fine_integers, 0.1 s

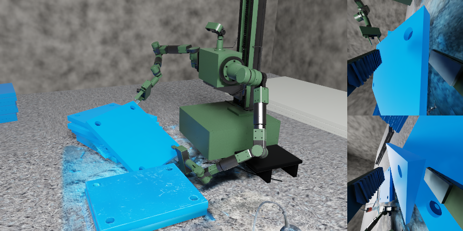R 485 -288 324, 74 47 -47, -8 -64 -76, 71. L 351 144 94, 11 -99 -9, -20 7 -98, 83. Camera 938 1742 965, -32 -88 -34, -94 34 0
48531,-28811,32407,-21387,5231,-9087,7134,35111,14386,9436,3436,-22543,20765,8316

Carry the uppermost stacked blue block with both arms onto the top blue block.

48424,-29220,32060,-20989,5394,-9768,6968,35124,14395,9443,3438,-22544,20768,8296
